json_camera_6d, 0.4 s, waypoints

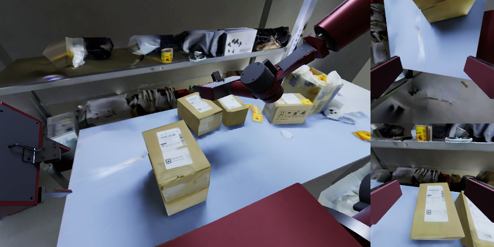R 86 -157 658, -47 -26 84, 86 -35 38, 92. L -268 101 348, 12 44 89, 35 82 -45, 92. Base. Head -22 42. Camera 556, 0 -75 -67
{"right": {"position": [0.086, -0.157, 0.658], "rotation": [-0.193, -0.901, -0.388, 0.860, -0.346, 0.376], "gripper": 0.092}, "left": {"position": [-0.268, 0.101, 0.348], "rotation": [0.927, -0.370, 0.055, 0.354, 0.818, -0.453], "gripper": 0.092}, "base": [0.000, 0.000, 0.000], "head": [-0.381, 0.734]}

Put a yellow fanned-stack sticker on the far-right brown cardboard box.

{"right": {"position": [0.214, -0.152, 0.716], "rotation": [0.044, -0.920, -0.389, 0.994, 0.003, 0.107], "gripper": 0.092}, "left": {"position": [-0.268, 0.101, 0.348], "rotation": [0.927, -0.370, 0.057, 0.354, 0.818, -0.454], "gripper": 0.092}, "base": [0.000, 0.000, 0.000], "head": [-0.380, 0.734]}
